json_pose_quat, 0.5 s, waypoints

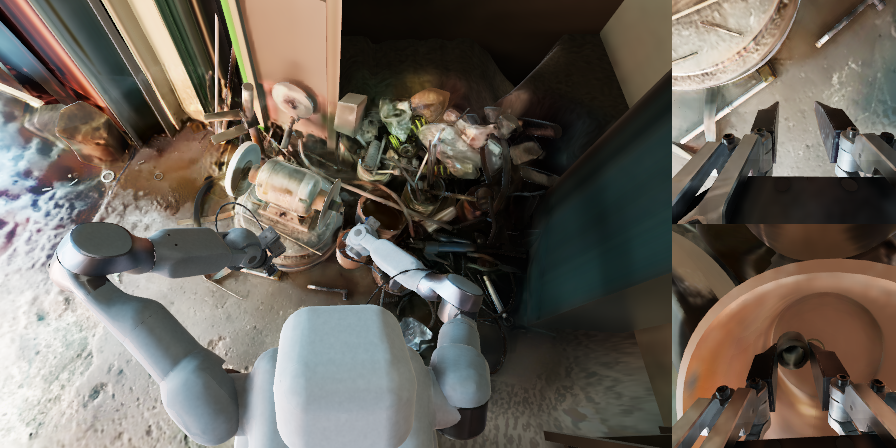R 543 -76 63, 30 8 -95, -60 -76 -25, 25. L 389 190 269, 11 -13 -99, -76 -65 0, 29. Camera 10 18 1503, 39 -3 -92, -3 -100 2
{"right": {"position": [0.543, -0.076, 0.063], "rotation": [0.090, -0.929, 0.335, -0.128], "gripper": 0.025}, "left": {"position": [0.389, 0.190, 0.269], "rotation": [0.037, 0.904, -0.419, 0.078], "gripper": 0.029}}

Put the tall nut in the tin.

{"right": {"position": [0.543, -0.077, 0.057], "rotation": [0.087, -0.930, 0.334, -0.129], "gripper": 0.040}, "left": {"position": [0.389, 0.191, 0.268], "rotation": [0.037, 0.904, -0.419, 0.079], "gripper": 0.030}}
